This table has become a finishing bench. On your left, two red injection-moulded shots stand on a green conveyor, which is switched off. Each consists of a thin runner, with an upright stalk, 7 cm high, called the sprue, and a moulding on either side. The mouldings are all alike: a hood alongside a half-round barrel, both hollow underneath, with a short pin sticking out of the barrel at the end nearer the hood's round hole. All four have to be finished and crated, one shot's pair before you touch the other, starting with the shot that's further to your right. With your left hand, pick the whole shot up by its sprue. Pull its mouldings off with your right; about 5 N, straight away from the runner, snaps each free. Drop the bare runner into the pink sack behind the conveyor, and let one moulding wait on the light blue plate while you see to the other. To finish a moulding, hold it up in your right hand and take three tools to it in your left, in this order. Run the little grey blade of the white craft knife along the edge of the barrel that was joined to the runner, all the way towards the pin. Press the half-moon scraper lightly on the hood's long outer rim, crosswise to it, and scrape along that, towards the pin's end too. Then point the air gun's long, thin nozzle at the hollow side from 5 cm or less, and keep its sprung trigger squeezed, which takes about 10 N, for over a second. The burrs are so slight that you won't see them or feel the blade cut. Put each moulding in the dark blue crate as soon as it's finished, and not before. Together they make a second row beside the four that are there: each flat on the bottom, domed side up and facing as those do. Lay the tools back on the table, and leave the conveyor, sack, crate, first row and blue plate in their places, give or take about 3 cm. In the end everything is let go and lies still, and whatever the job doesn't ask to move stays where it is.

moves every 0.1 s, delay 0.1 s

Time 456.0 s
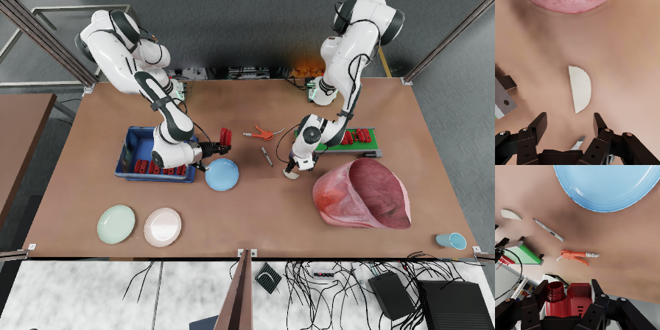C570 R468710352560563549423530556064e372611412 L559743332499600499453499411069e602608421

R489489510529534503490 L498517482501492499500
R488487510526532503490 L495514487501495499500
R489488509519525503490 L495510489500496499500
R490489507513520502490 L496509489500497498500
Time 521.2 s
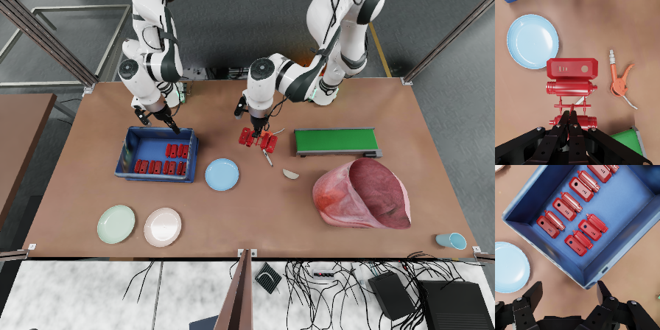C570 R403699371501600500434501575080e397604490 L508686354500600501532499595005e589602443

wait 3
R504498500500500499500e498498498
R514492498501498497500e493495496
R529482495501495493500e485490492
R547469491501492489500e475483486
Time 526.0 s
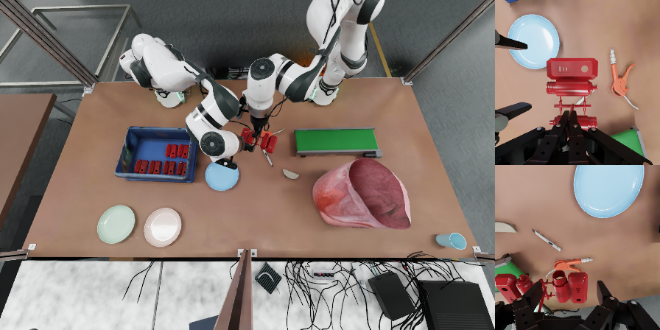C570 R490690344516588544406500533080e406639407 L508686354500600500532500595005e589602443

R499499502
R499499503
R499500503
R500500503
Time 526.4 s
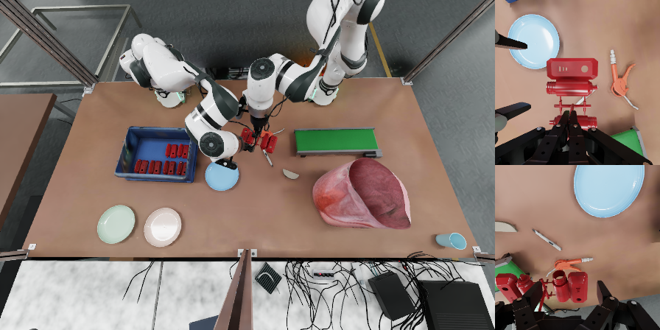C570 R490690344516588545406500533080e406638407 L508686354500600500531500595005e589602443

R500500502
hold
hold
hold
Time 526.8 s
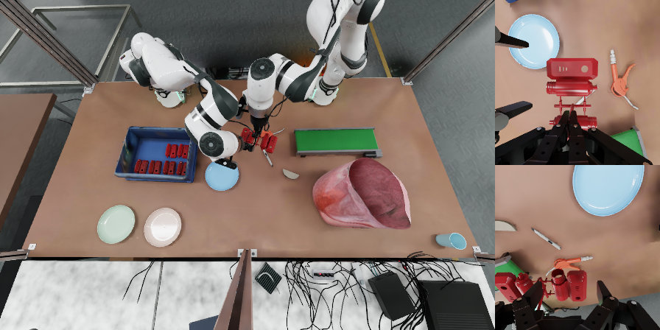C570 R490690345516588545406500533080e406637407 L508686354500600500531500595005e589602443

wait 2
R500502500
R501503502 L500500500500501500496
R502508505500501500500 L500500500500503500496
R502512508500502500500 L500500500500506500496
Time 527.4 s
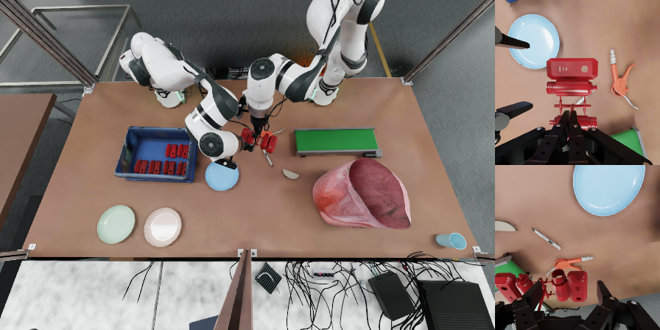C570 R490691345517588545406500534080e406636408 L508686354500600500531500595005e589602443

R503516512500503500500 L500500500500508500496
R503519516500504501500 L499500500501509500496
R502519517500504501500 L499500500501508500496
R500518517500504501500 L499500500501507500496
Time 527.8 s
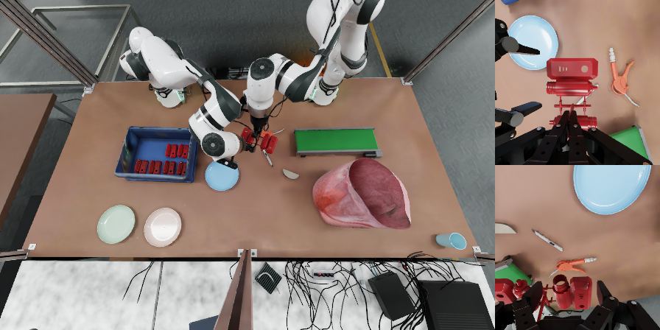C570 R493697347519588544407501538080e406631411 L508686354500600500536500593005e589602443

R499515513500503501500 L499500500501506500496
R498512510 L499500500501505500496
R498507506 L500500500501504500496
R499504503 L500500500501504500496
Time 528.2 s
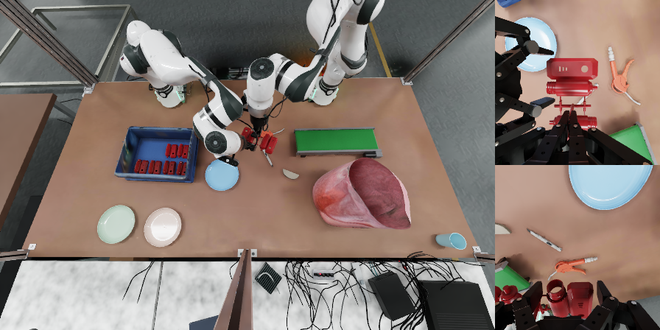C570 R493701351519587545408499540080e405627414 L508686354500600500539500592005e589602442

hold
hold
R500499497
R500499497
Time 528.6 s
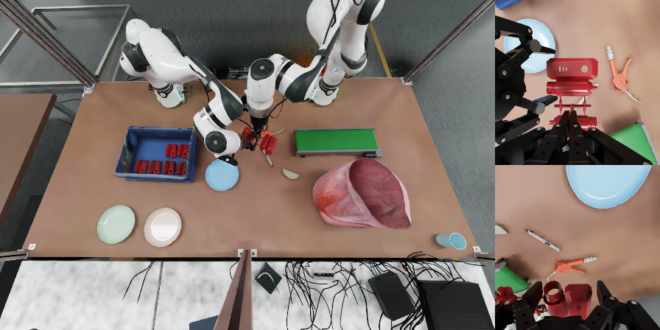C570 R493702352519587545408499540080e405626415 L508687354500600500541500591005e590602442

R500499497
hold
hold
hold
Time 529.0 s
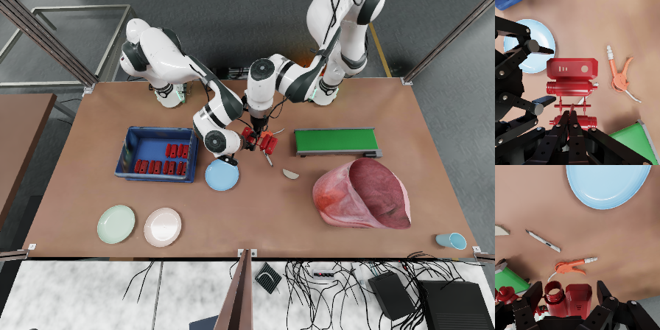C570 R493701352519588544409499541080e405625415 L509687354500600500541500591005e590602442

hold
hold
hold
hold
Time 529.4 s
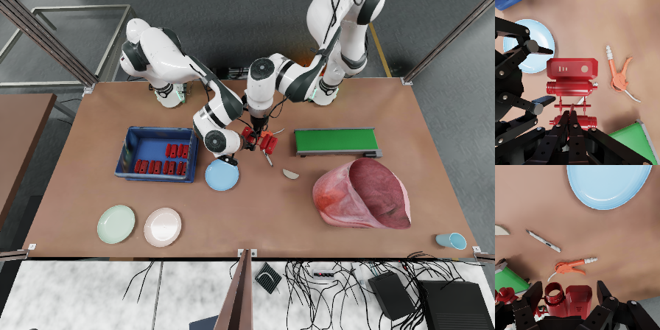C570 R493701352519588544408500540080e405625416 L509686354500600501542499591005e590602442

R501501500500500500460
R501501500500500500460
R501501500500500500460
R500501500500500500460
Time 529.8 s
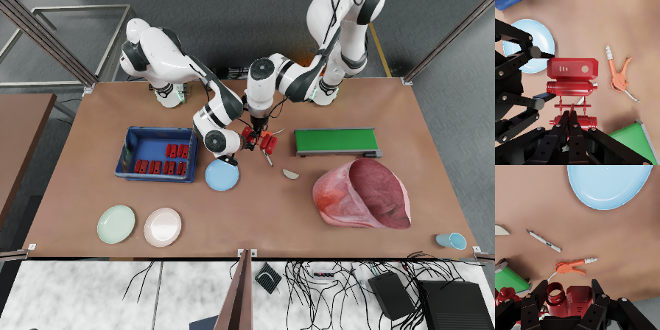C570 R493701351519588544408500540066e405625416 L509686354500600501541499591005e590602442

R500501500500500500460
R500501500500500500460
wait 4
R499501500
R499501500
R497500501
R495500502
R492499503
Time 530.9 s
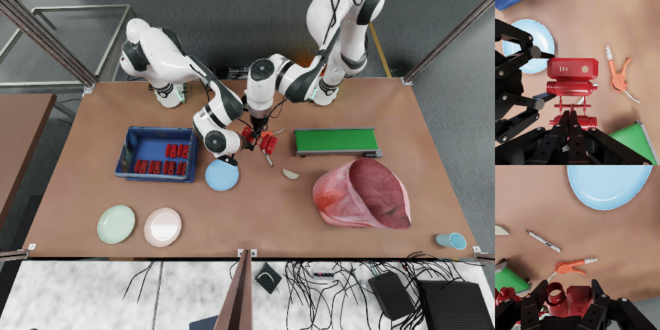C570 R493702352519588544408500540066e405625416 L508687354500600501541499591005e589602442

R490499505
R486498507
R482498509 L501499499
R473501510500499500490 L502499499
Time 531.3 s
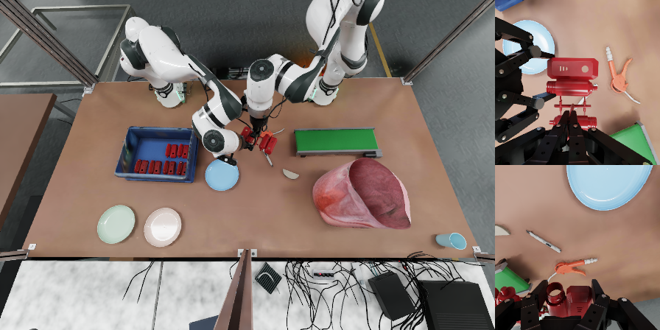C570 R491702352520588543409501541066e404623417 L508687355500600501541499591005e589602442

R464504511500497500490 L503500498
R451514504500493500490 L504500498
R443522495499490500490 L503500499
R443533477498487499490 L502500500499498500496
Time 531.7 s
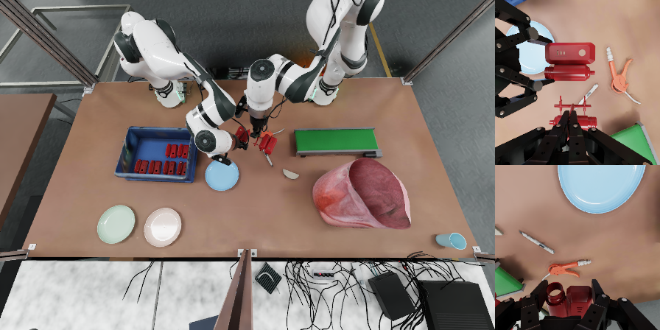C570 R481705352520587544407503536066e401619418 L508686354500600501541499591005e589602442

R445542462497484498490 L501500501499496500496
R452551449496482499490 L501500501499484499496
R460559439495481499490 L501500501499472499496
R470566434495480500490 L500500502499456499496
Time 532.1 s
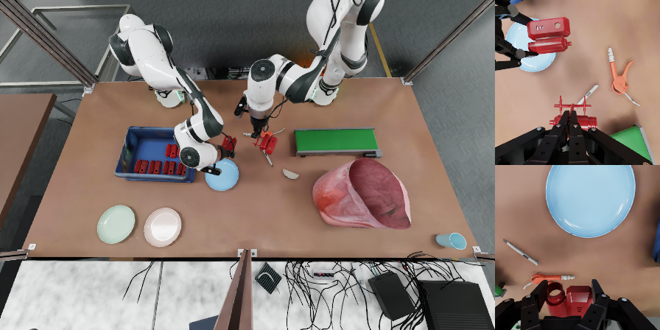C570 R466718342518588545403509521066e398625412 L508686353499600501530499595005e589602442

R476569432495479500490 L499501502500444499496
R482567439497480500490 L499501503500436499496
R485563447498481500490 L497502503500433500496
R489548460498486501490 L496502503500431500496
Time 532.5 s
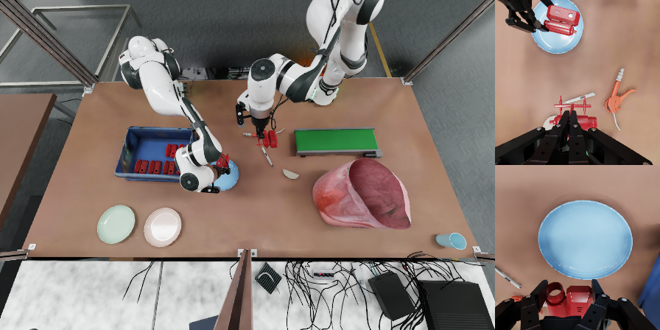C570 R460738325513589544401513503066e400645400 L509686353500600499470501595005e589602443

R491535470498489502490 L495502503501430501496
R493518482498493502490 L494502503501430501496
R494505488498495502490e494551491 L494502502501430501496
R492498492498497503490 L494502502501430501496
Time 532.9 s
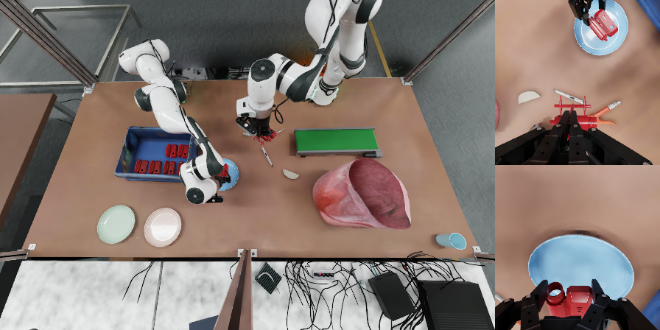C570 R460748319510589544401514494066e399665393 L510686353500600499414500551005e587603443

R491495495499499503490 L494502502501430500496e495503498
R490494497500500503490 L495502503501429500496e496503498
R489496498500500503490 L495502502501429501496
R493498497 L496502501501430501496
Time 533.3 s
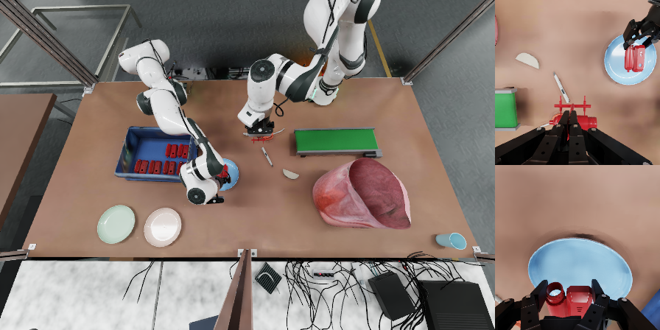C570 R459748319508589544401513492066e398670393 L509686353501600498402500480005e587603444

R497497496e498511499 L496502501501430501496
R501496497e500510500 L496502502501433501496
R504496498e500508500 L495503503501436501496
R506498499 L495503504501449501496
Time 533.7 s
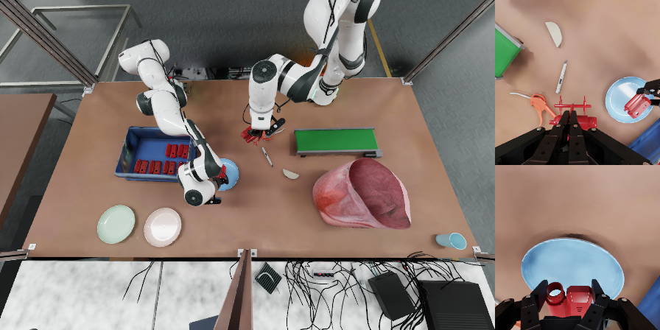C570 R456747318507589544401510495066e398671393 L510686352501600499438499422005e586603444

R507499500 L495504504501460501496
R503499499 L496504503501475501496
R498497497 L496504503501485501496
R497497496 L497504503501492501496
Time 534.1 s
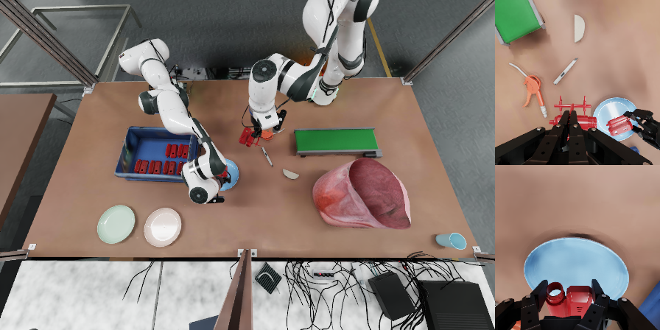C570 R458748318506590543401510492066e399673393 L510685352501600499464499407005e585603445

R498497498e495498498 L496504503501494501496
Re497498498 L496504504501496501496
R498500501 L496504504501496501496
R501501503 L497504503501497501496
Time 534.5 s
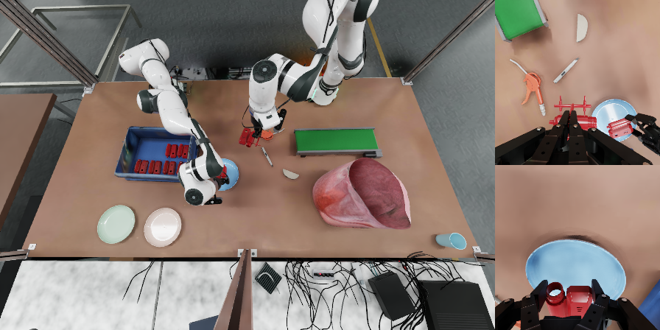C570 R457747317508590543401512493066e398673393 L509686353501600499467499405005e585603445

R503501504 L498503502
R502501502 L500502501
hold
hold
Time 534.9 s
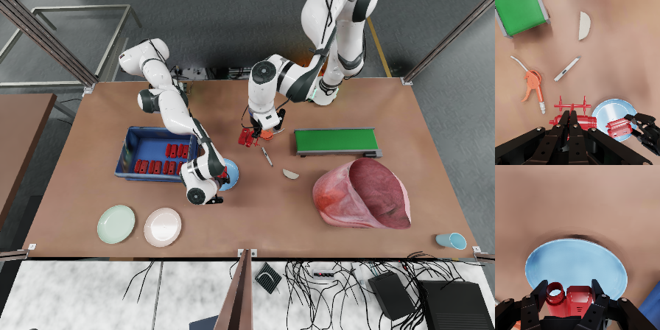C570 R458747318507590543401512492066e399673393 L509687353501600500469500405005e585604445

hold
hold
hold
hold
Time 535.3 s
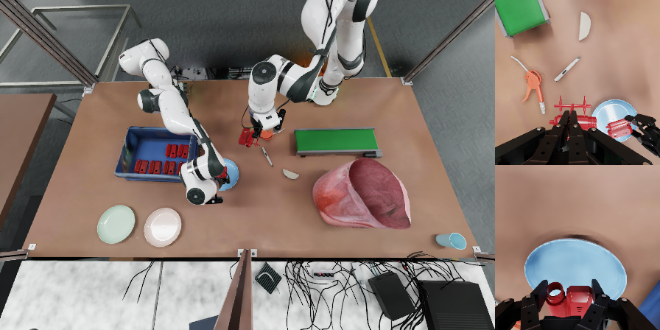C570 R458747318507590543401511493066e398673393 L509687353501600500469500405005e585604445

R500502500
R500505500
R500514500
R500522499499500499490
R500528498
R501531496497499498490e515486509
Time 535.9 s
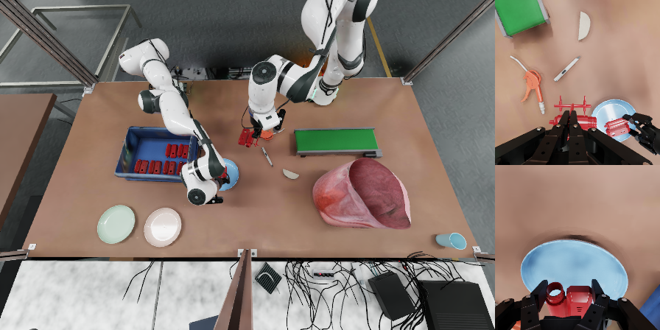C570 R458751318507589544401511493066e399674393 L509687353500600499469500405005e585604445

R501527497497499498490e515485508
R502520499497499499490e514486508
R501510500
R502502499
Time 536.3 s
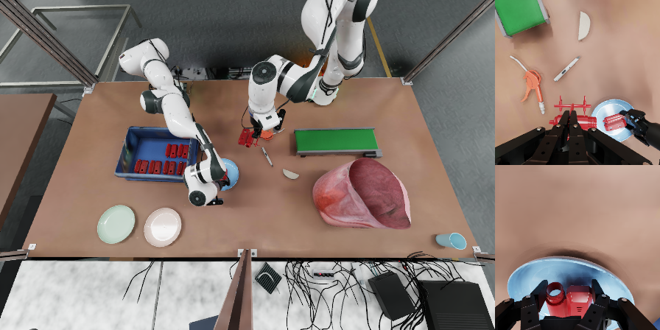C570 R457760318508590543401513493066e400675394 L509687353500600499469500405005e585604445

R502497498
R502496498
R502497498499499498515
R502497498499499498515
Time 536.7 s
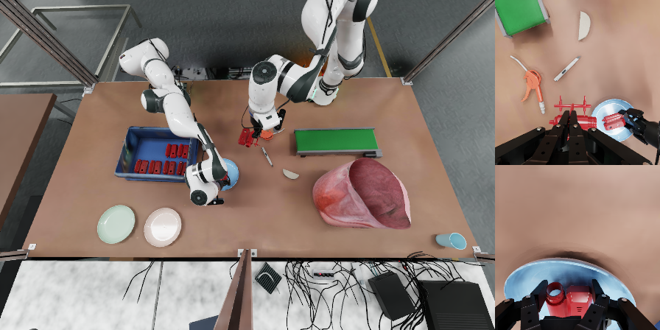C570 R457761318508590543401512492066e401674394 L509686353500600500469500405005e585604445

R502497498499499498515
R502497498499500499509
R502498499
R502499501
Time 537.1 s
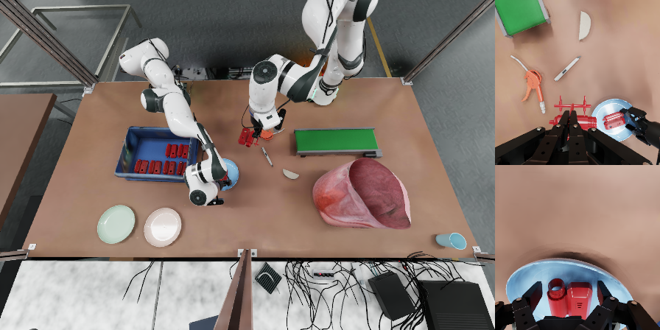C570 R458760317508590542401513492080e402673395 L509686353500600500469500405005e585603445

Re503495502
hold
hold
R497501499
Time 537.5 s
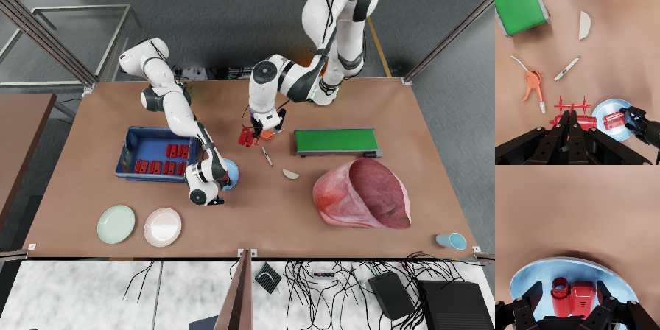C570 R459760318510590542401514493080e402672395 L509686353500600500469500405005e585603445

R496500498
R495497498
R496494498
R497480499500501501500
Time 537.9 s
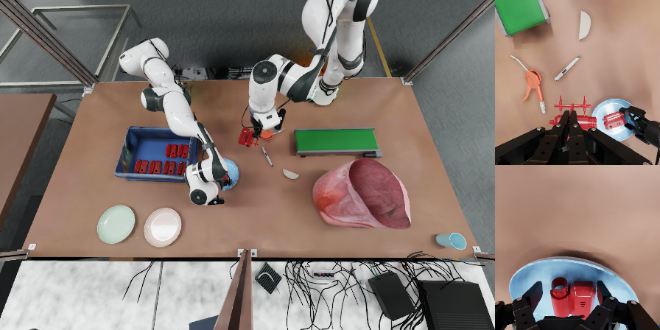C570 R459760318509590542401514492080e402671395 L509686354500600500469500405005e585603445

R498467500500503501500
R501446506501506503500
R503429512503510504500
R507417522504513506500
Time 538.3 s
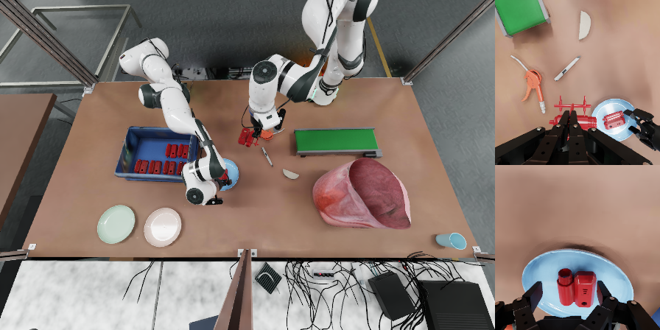C570 R460748317512591541401515496080e403663397 L509686354500600500469500405005e585603445

R508412528505515507500
R511413534506516508500
R514416538506517508500
R519422541506518508500
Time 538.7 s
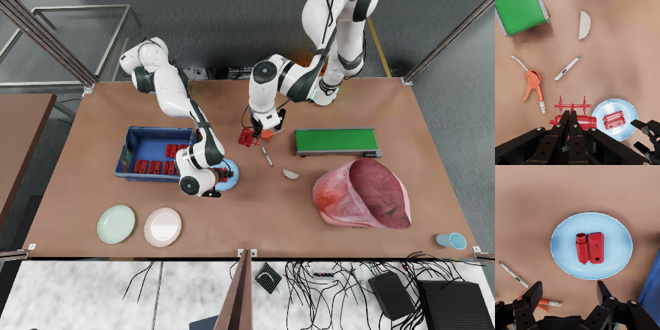C570 R466720324514589543401511511080e405646403 L509686354500600500469500405005e585603445

R523426542505518508500
R532435542505516507500
R540442542504514506500
R545459535503510505500
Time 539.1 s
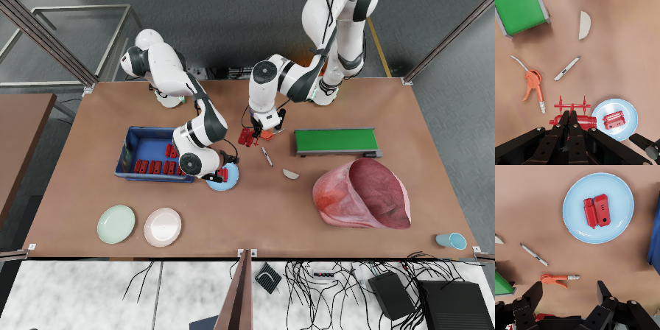C570 R476698337517588544403506525080e407634411 L509686354500600500469500405005e585603445

R548473529502507504500
R539488517502505503500
R531496508502504502500
R519502499502503501500
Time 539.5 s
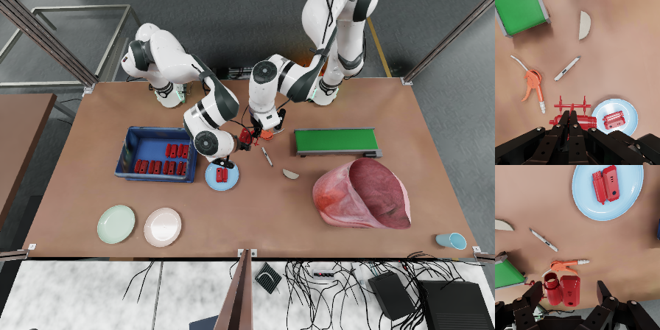C570 R487691345516589544404503529080e410632414 L509686354500600500469500405005e585603445

R511504496502502501500
R507503495
R505501495502502500500
R506499496502503500500
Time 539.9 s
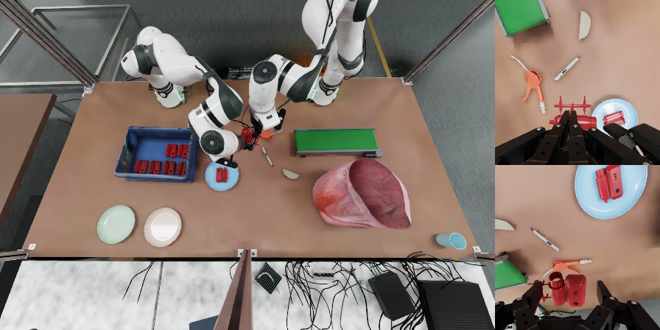C570 R489692345515589544404502529080e411635413 L509686353500600500469500405005e585603445

R506498498502503500500
R506498497
R507495497
R508492497497499499500
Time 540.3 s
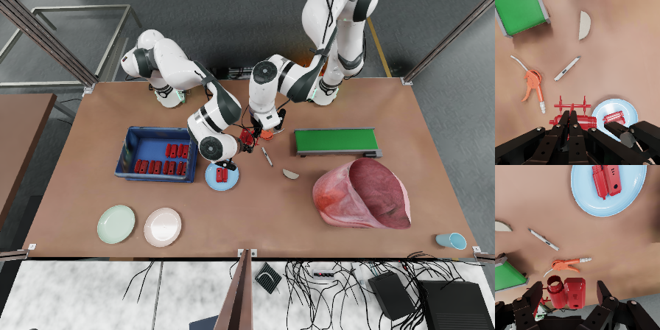C570 R489695345516587547406500533080e410637411 L509686353500600500469500405005e585603445

R507489498496498499500
R505489499497499499500
R502493500
R500498501
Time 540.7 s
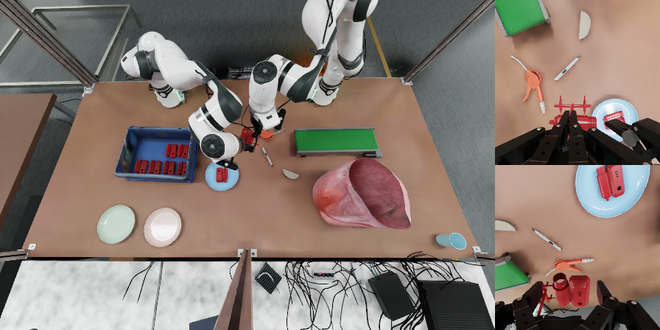C570 R491692344517588545405502532080e410639410 L509686353500600500469500405005e585603445

hold
R500501502
R500501502
R499501502
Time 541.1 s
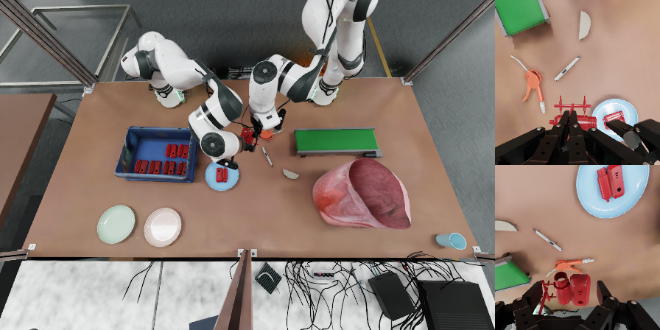C570 R491692344516588544405502532080e411639410 L509686353500600500469500405005e585603445

R499501501
hold
hold
hold
R501498500
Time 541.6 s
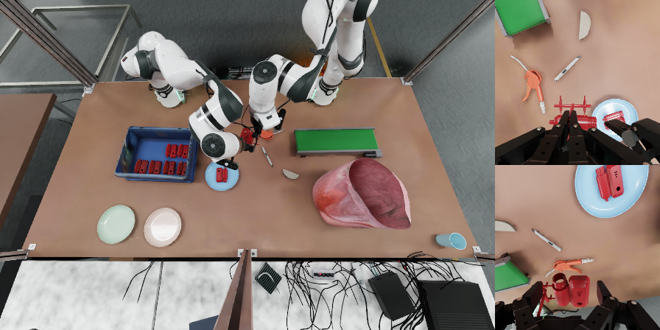C570 R491693345516588545405501532080e411639410 L509686353500600500469500405005e585603445

R500498500
R500498500
hold
hold
hold
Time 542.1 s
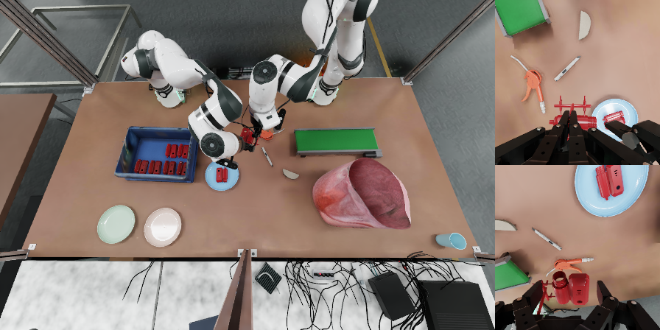C570 R491692345517588545405501532080e411638411 L509686353500600500469500405005e585603445

hold
hold
hold
hold
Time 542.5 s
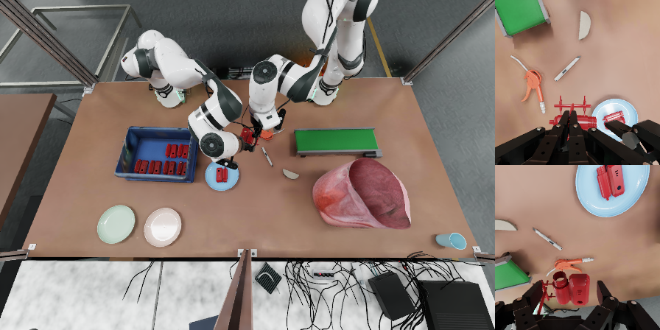C570 R491692345517588545405502532080e411637411 L509686353500600500469500405005e585603445

hold
R500501501500501501500 L499500500500502500496
R500502503500502501500 L499500500500504500496
R500505508500506501500 L499500500500508500496
R499508513500509501500 L500500499500512500496
